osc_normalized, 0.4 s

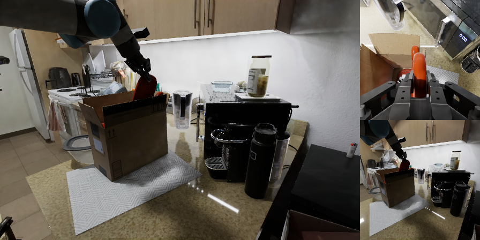R 653 83 405, 53 1 -85, 0 -100 -1, 18. Camera 195 -489 480, 71 61 -34, 65 -76 -1

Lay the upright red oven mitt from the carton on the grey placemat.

[0.004, -0.012, 0.207, 0.000, 0.000, 0.000, 1.00]
